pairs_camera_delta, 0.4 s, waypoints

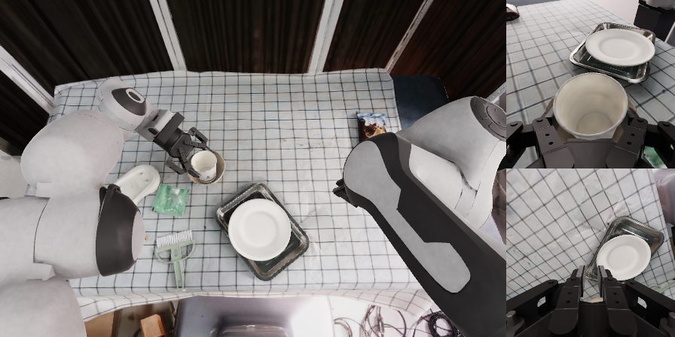R 198 41 651, -28 31 91, -49 77 -41, 16. L -148 -13 877, 72 60 35, -49 79 -37, 67. Camera 865, -1 -40 -92

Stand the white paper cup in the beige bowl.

R: position x=+0 y=+1 z=+0 rotation rx=-0.1 ry=-0.3 rz=+0.2 grip=-1 | L: position x=+1 y=-1 z=+7 rotation rx=+1.1 ry=+0.0 rz=-0.4
